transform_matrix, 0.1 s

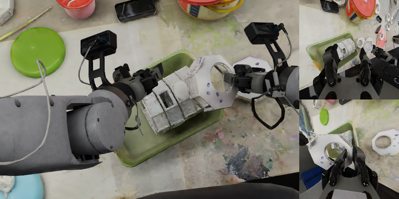R 439 -178 193, 40 55 -73, 18 -83 -52, 17. L 442 13 259, 59 -40 -70, 3 -85 52, 61. Camera 188 24 1027, 25 -2 -97, -8 -100 0
right matrix: 0.896 0.184 0.403 0.439 -0.075 -0.835 0.546 -0.178 0.437 -0.519 -0.734 0.193; gripper: 0.017
left matrix: 0.804 0.029 0.593 0.442 0.328 -0.855 -0.402 0.013 0.496 0.518 -0.697 0.259; gripper: 0.061

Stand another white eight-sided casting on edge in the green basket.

right matrix: 0.890 0.158 0.428 0.459 -0.144 -0.793 0.592 -0.145 0.433 -0.589 -0.683 0.202; gripper: 0.000
left matrix: 0.801 -0.027 0.598 0.456 0.321 -0.824 -0.468 0.018 0.506 0.567 -0.651 0.276; gripper: 0.062
